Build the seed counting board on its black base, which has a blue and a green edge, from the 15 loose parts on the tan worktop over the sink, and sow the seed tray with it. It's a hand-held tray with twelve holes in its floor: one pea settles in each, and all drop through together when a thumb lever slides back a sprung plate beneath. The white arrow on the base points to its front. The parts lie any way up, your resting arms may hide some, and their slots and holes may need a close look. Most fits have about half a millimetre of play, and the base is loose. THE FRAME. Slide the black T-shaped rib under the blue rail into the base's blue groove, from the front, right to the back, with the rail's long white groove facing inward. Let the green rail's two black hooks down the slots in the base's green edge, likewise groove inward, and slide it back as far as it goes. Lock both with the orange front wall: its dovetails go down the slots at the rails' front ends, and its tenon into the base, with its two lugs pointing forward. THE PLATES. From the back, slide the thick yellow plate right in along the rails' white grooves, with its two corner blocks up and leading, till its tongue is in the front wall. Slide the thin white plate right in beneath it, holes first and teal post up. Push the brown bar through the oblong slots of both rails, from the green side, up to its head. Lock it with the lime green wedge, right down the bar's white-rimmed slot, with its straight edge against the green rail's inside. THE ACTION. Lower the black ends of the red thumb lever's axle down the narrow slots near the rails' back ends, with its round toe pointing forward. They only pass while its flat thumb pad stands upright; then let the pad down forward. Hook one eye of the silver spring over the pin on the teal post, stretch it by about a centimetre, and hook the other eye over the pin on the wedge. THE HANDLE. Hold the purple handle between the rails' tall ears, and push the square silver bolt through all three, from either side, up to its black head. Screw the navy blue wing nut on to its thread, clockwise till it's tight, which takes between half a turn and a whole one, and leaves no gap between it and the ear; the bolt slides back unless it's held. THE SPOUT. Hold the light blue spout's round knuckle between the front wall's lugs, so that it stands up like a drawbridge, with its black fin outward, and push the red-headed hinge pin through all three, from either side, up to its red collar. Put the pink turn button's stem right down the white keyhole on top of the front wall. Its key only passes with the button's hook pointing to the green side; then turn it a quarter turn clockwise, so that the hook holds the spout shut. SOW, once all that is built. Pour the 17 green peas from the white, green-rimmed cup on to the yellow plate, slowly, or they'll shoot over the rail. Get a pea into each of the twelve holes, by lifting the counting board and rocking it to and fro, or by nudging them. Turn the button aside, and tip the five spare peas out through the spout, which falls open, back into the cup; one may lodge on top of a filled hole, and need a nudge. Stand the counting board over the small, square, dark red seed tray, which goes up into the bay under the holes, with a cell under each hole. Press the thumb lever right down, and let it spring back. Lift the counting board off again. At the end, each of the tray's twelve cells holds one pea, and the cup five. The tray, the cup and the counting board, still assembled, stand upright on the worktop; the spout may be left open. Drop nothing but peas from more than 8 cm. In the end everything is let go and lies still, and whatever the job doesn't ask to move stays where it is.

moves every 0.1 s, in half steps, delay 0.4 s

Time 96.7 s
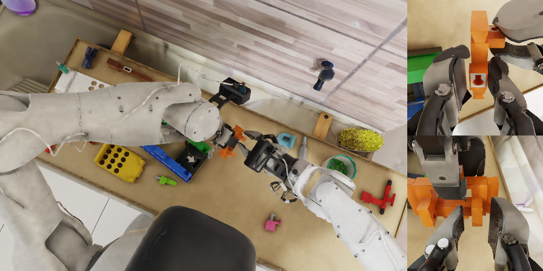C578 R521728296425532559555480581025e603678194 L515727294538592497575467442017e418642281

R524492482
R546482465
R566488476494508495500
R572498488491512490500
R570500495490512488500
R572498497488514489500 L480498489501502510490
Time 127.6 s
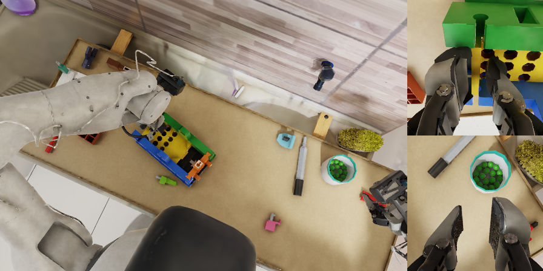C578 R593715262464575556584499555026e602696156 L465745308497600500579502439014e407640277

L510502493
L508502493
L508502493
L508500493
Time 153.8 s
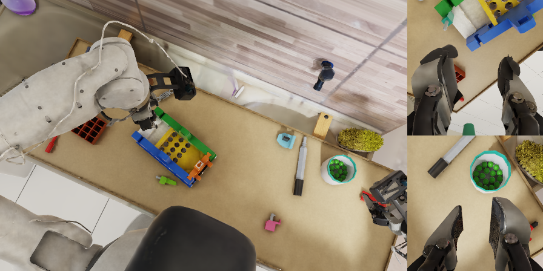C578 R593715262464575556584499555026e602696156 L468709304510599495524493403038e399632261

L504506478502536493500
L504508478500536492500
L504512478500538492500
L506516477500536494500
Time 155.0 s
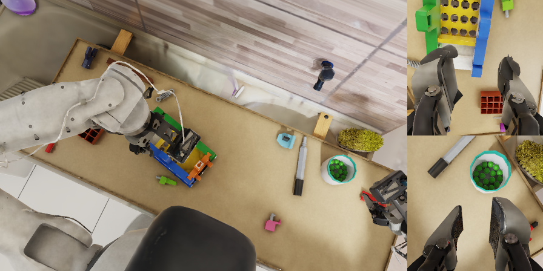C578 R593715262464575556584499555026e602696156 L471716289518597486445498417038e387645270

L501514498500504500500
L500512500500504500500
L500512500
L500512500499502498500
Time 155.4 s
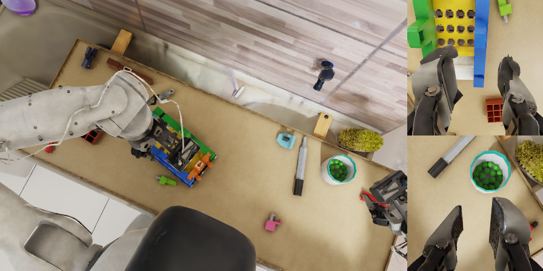C578 R593715262464575556584499555026e602696156 L472721287518597484438499421038e386649274

L500510500501504498500e492524515
L500508500e494524514
L501506502
L499502504
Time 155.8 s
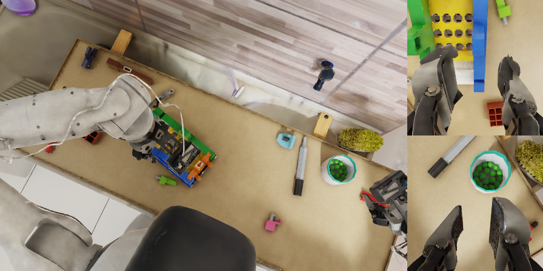C578 R593715262464575556584499555026e602696156 L473723286518597483436499423038e385652276

L497502505
L497500505
L497500505
hold
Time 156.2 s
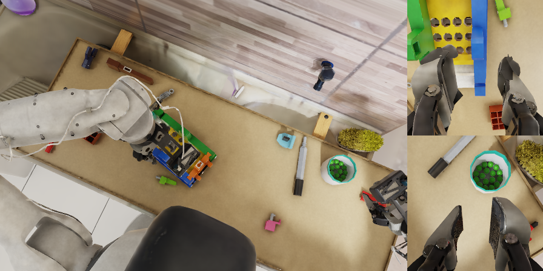C578 R593715262464575556584499555026e602696156 L473724286519597483435499424038e384655278

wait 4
L503518497
L505532496
L505536488498500501500
L505528490
L503516491
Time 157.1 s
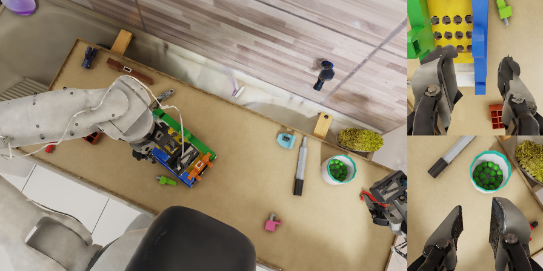C578 R593715262464575556584499555026e602696156 L473725287519597484435500424038e384655278

L502514493e499518511
L505514494e500518513
L504514493
L502512493
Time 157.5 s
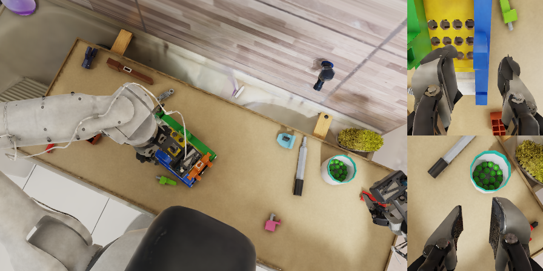C578 R593715262464575556584499555026e602696156 L474730286519597485436500423038e385657280

L502512493
L503510495
L503508495
L503508495
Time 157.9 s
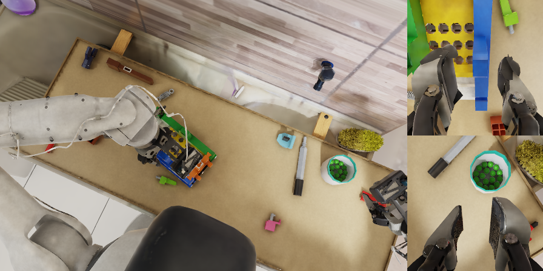C578 R593715262464575556584499555026e602696156 L474733285519597485436500423038e385660282

L502506493
L502504493
L501502496498500501462e499508504
L501502498498500501462e499508504
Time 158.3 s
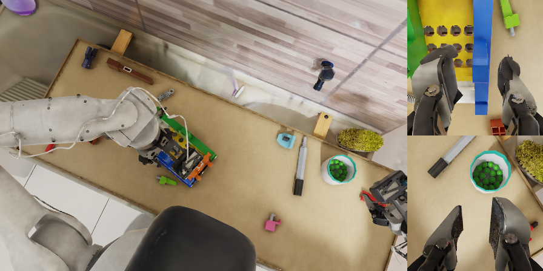C578 R593715262464575556584499555026e602696156 L474735285519597485436500423038e385660282

L501500498500500500475
L501500498500500500485
L501500498500500500485
L501500498500500500485
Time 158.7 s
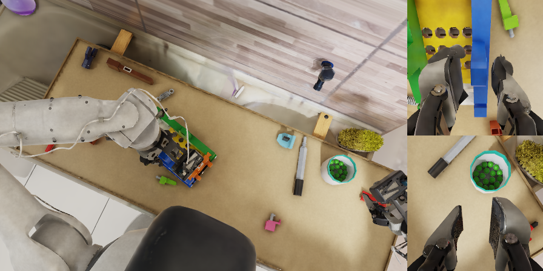C578 R593715262464575556584499555026e602696156 L474735285518597484436500423020e385661283

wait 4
L500482500
L500464500
L501472504
L502486508
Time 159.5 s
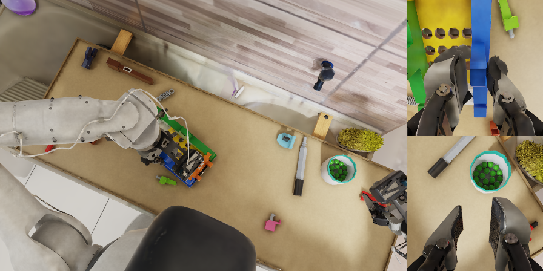C578 R593715262464575556584499555026e602696156 L475735285518597485436500423015e385661283

L500494506
L502494506
L502494506
L502494506
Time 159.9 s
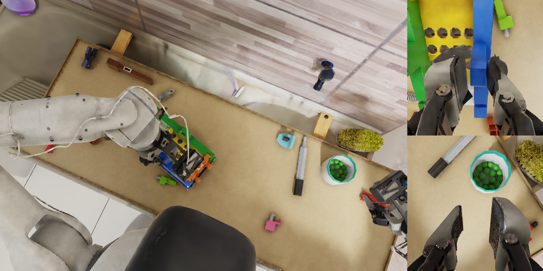C578 R593715262464575556584499555026e602696156 L474732284518597483436499423015e385660282

L501496504
hold
hold
hold
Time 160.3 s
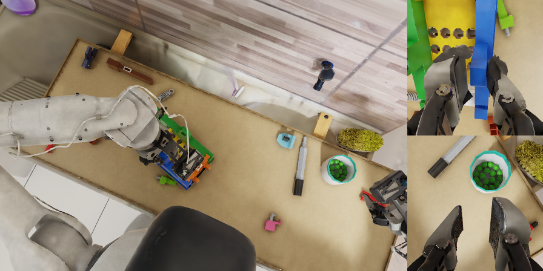C578 R593715262464575556584499555026e602696156 L474731284518597484436499423015e386659282

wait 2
Le504476486
Le510450472
Le517438466
L496500501e521438460
L496500501e526432454
L495498504e532428448
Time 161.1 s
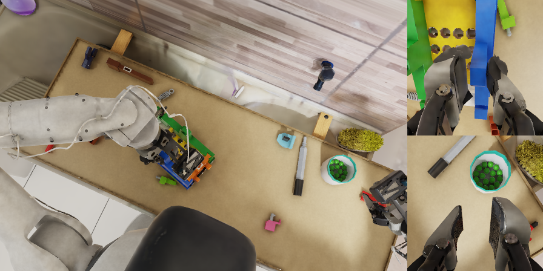C578 R593715262464575556584499555026e602696156 L475731284519597484436500423015e386657280

L493498504e537428445
L493498504e541430441
L493498504e535446450
L493496504
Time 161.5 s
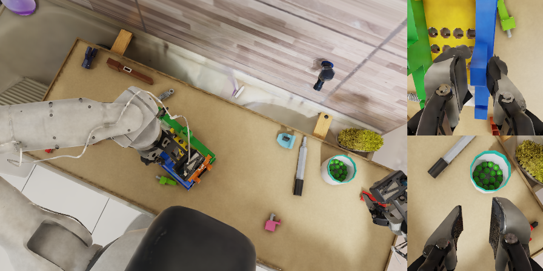C578 R593715262464575556584499555026e602696156 L475731284519597484435500424015e390647275

L497498503
hold
hold
hold
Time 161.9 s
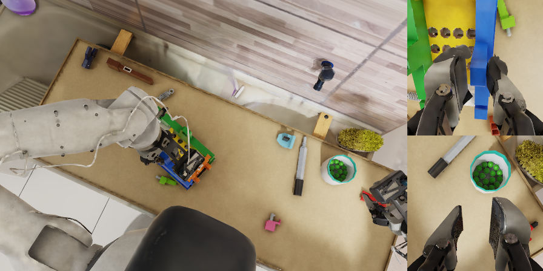C578 R593715262464575556584499555026e602696156 L475731284518597484435500424015e395638269

hold
hold
hold
hold
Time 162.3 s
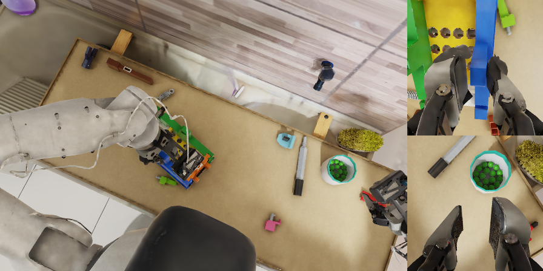C578 R593715262464575556584499555026e602696156 L474731284518597484436500423015e396636267

hold
L506488498507508489490
L509476495517518480490
L517476486514528483490
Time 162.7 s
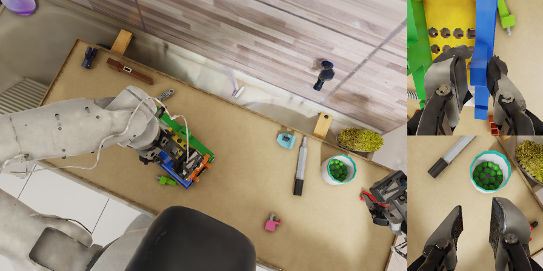C578 R593715262464575556584499555026e602696156 L474731284518597484436500423015e396636266

L520482483508534493490
L520488483506538498490
L521490485506538498490
L522494485504538501490
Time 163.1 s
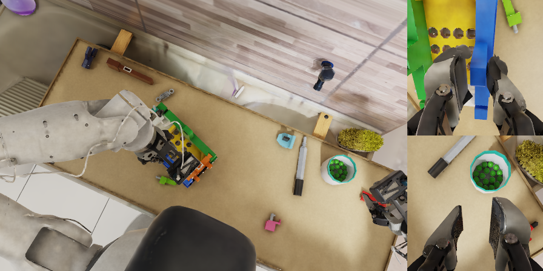C578 R593715262464575556584499555026e602696156 L475728285524596490429510430015e391639266

L514496490506536506490e566444463
L515498493506536505490
L519498492505536503490
L521500487503536503490e535494510
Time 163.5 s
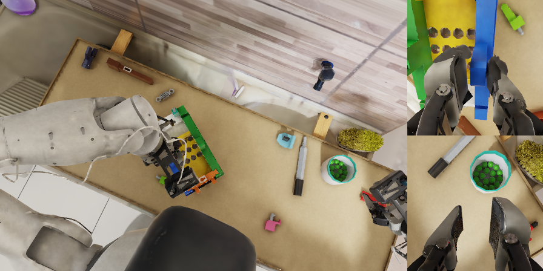C578 R593715262464575556584499555026e602696156 L480726281523596487413515453015e393639267

L521502485503538503490e535496510
L521504487505538503490
L521504485505538503490
L522506483503538503490
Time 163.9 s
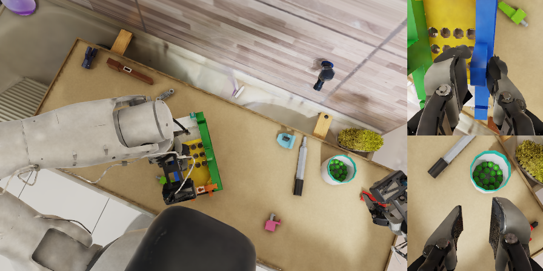C578 R593715262464575556584499555026e602696156 L482725279516598486403513479015e403633265

L522508483501538504490e553482488
L521512485500538506490e568474475
L514514491501536510490
L513520494492528515490
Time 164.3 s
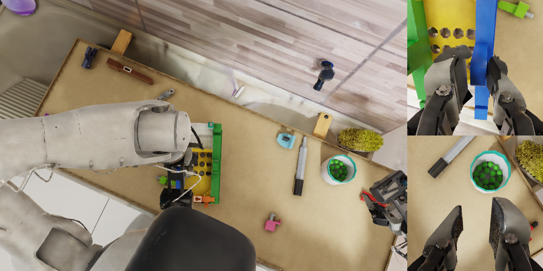C578 R593715262464575556584499555026e602696156 L486726277509599486401510508015e410632268

L512522490484520517490e581500498
L509518495488512514490e567496488
L503516503498504507490
L501516502
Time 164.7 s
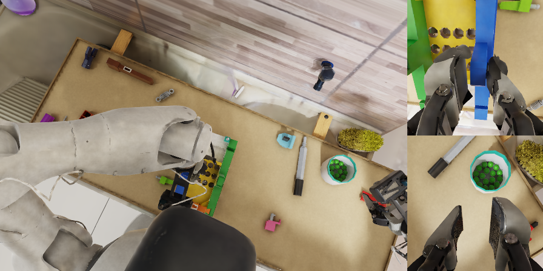C578 R593715262464575556584499555026e602696156 L489728274499599485406504534015e421630266

L498514499
L497514497e514496490
L499510496e515494487
L495510497
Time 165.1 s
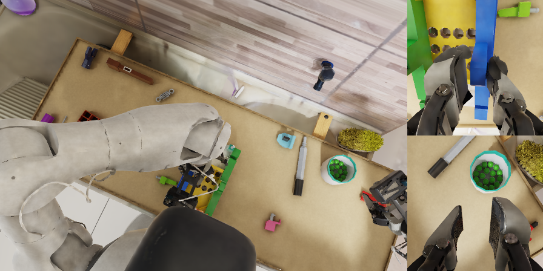C578 R593715262464575556584499555026e602696156 L491732273490597479409499541015e432630265

L493510498
L493512496
L493508496
L494506494
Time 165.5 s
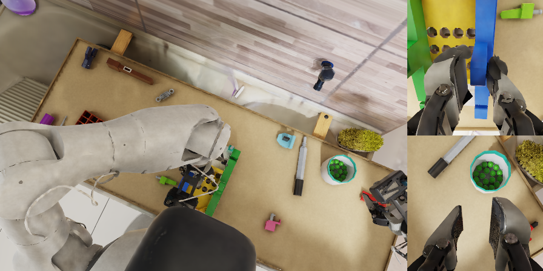C578 R593715262464575556584499555026e602696156 L491733273490597479409500541015e433629264

L496506493
L496504493
L496504493
L496504493
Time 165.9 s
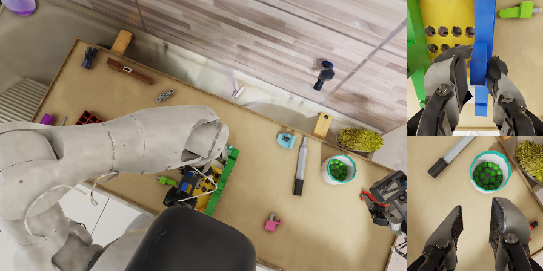C578 R593715262464575556584499555026e602696156 L490734273490597480409499541015e433629264

L496504495
L499504496
L499502496
L499502496
L499502496
L499502496
L499502496
L499502496
L499502496
L499502496
L499502496
hold
L499502496498500501518
L499502496498500501518
L499502498498500501514
L501500504
L502500506
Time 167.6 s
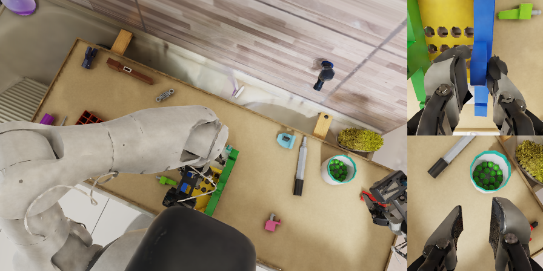C578 R593715262464575556584499555026e602696156 L490735273490597480409499541016e433630265

L501500504
hold
R491456505499502509500 L502470508
R480412510499502517500 L505442515
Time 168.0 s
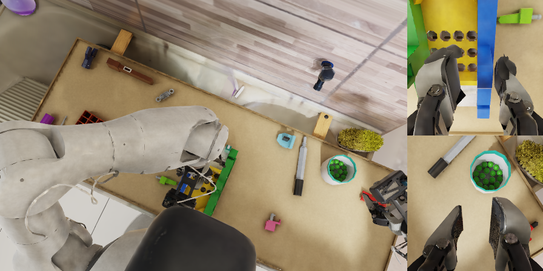C578 R593715262464575556584499555026e602696156 L490735272490597478409500541031e433630265

R474418518501502523500 L521444540509494489506
R467450521501504529500 L530460558514488479506
R477480513498502521500 L522474544510490484500
R473492515497502524500 L506486540512486484500e474490485
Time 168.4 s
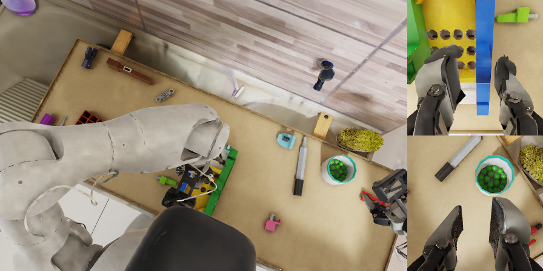C578 R591709262460573555584504555026e602693157 L490731273489597478409499541031e433629264

R460492521498504534500 L500494548518480476500e455490483
R456500522499502538500 L489496554520476477500
R455504522499502538500 L484500549518476478500
R455510522497502539500 L483502545517474480500
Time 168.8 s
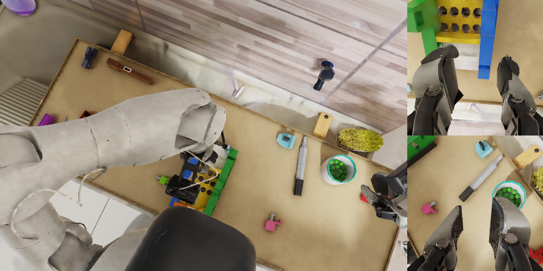C578 R584699265449565556582519554026e602686159 L494724282501599485407506535036e427628262

R454514520497502539500 L482504543517472482500
R454518520497502539500 L480506544518470484500
R454518520498502540500 L478506542517470486500
R454522520498502540500 L479508542517468486500
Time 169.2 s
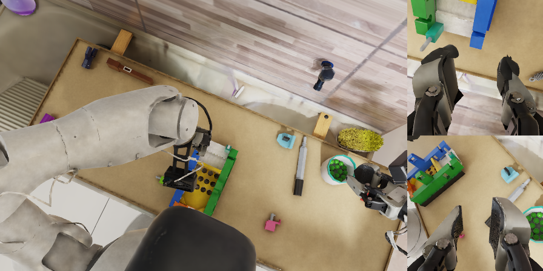C578 R575697270434548558575541552026e603686160 L493724293519598501404519521036e418627260

R454524520497502539500 L479508542517468488500
R451526519497502539500 L477510541514468491500
R451528519497500539500 L478510542514466491500
R451532519497500539500e506484532 L478510542515466493500
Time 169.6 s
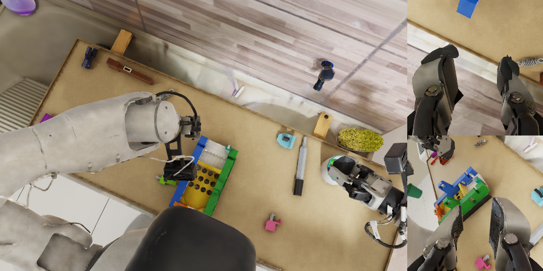C578 R566699275424527559561561551026e603688162 L490725303528594519404529502036e411627258

R452536521495502539500 L477510541513466496500
R451550519495500537500 L477512541512464498500
R453562519496500535500 L476514539510464499500
R469550509494500521500 L484510524504480501500
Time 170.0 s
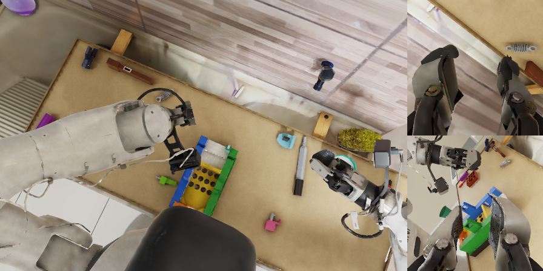C578 R556702280420504560542575550026e604688165 L486727312528589537409537482036e411626256

R485526500495498506500e504522505 L485508526505480503500
Re503526491 L480510537507468502500
L478514542506462505500
L476516543504462505500
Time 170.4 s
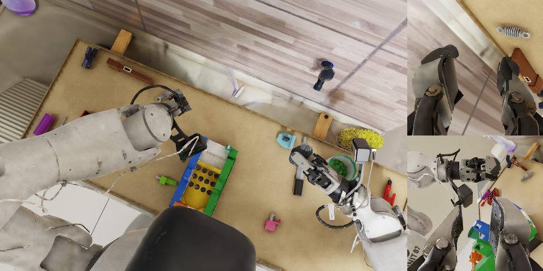C578 R548710284423484562522584549026e606686175 L481729320520585549416541463036e417625255

L476516543500464508500
L474516544499464509500
Re501516491 L474516546495464512500
Re501520491 L472518544492466515500
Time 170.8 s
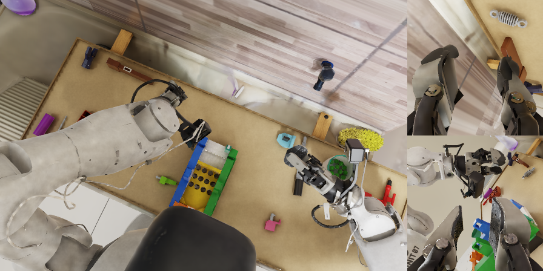C578 R547712284423484561521585549026e606689175 L477731327505583555426541446036e426625257

L472520544488470516500
L467522544483472520500
L463526543481474520500
L466526540481480520500
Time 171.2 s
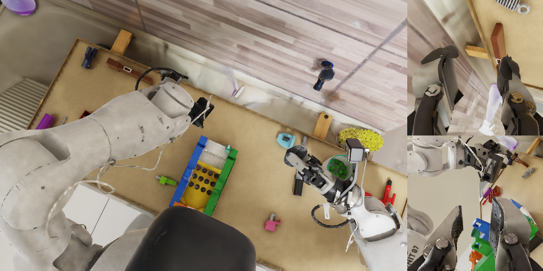C578 R547712284422484561521585549026e606690175 L471734336484584552441534427036e437629262

L477518526488488514500
L481516514492494509500
Re500516492 L476516505492498507500e489516524
Re500516492 L476518503494498506500e485514526
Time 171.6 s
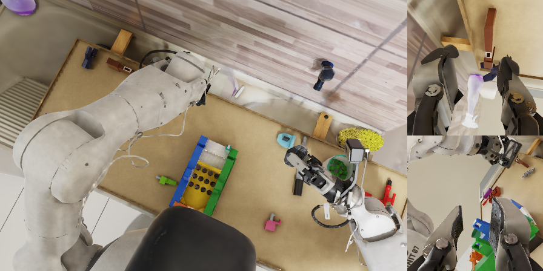C578 R547712284423484561521585549026e606691174 L464739343464586535453516413036e446637270

L482516503495496504500
L486512502494498502500
L486508502494498502500
L488506502
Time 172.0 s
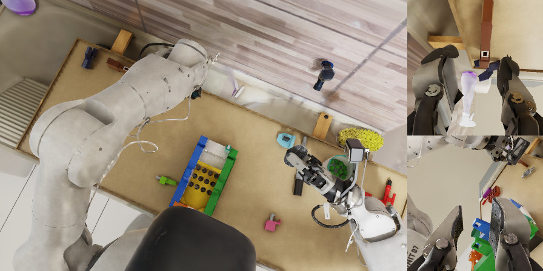C578 R547712284423484561521585549026e606692174 L459742346456585528456507411036e448642276

L492506500499498502500
L490506501497498503500
L490508501
Re500512494 L490506503499500502500
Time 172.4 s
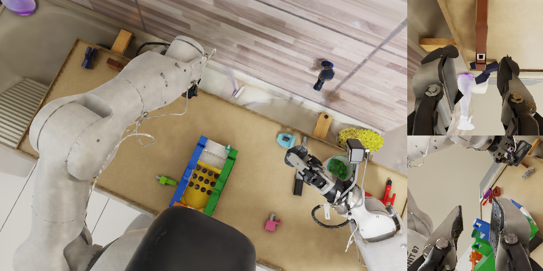C578 R547712284423484561521585549026e606693174 L457745346454585525457503410036e447644279

Re500512494 L494502502e488506510
Le488504510
hold
hold
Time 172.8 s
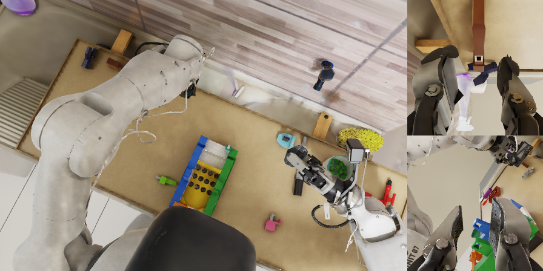C578 R547712284423484561521585549026e606693173 L455746347453585523457501410036e447645280

hold
hold
hold
hold
